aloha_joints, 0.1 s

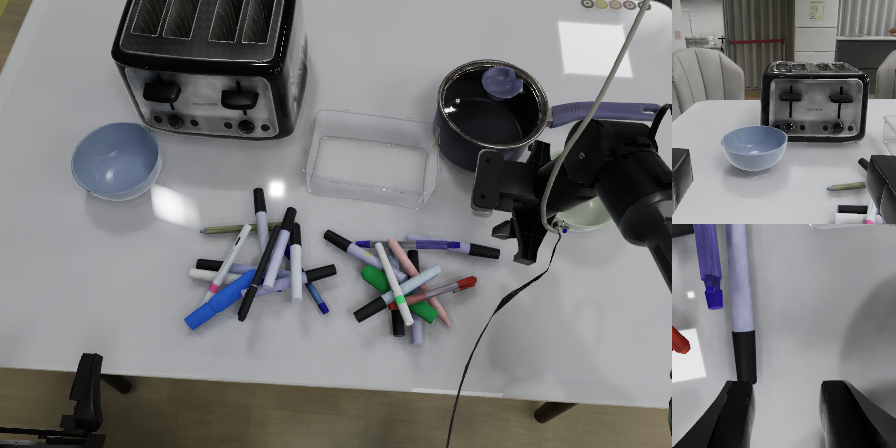R joints 4 108 -85 8 57 -75, 408 -234 91, 16 14 -98, 97 -20 13, 31. L joints -2 2 0 1 4 -3, 181 284 193, 100 -3 4, -2 -100 -5, 88. Camera 111 -14 692, 42 1 -91, 3 -100 0
[-0.037, 0.027, 0.001, 0.026, 0.073, -0.058, 1.00, 0.078, 1.878, -1.491, 0.133, 1.001, -1.309, 0.35]

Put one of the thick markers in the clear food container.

[-0.037, 0.027, 0.000, 0.026, 0.073, -0.058, 1.00, 0.075, 1.850, -1.500, 0.153, 1.065, -1.329, 0.34]
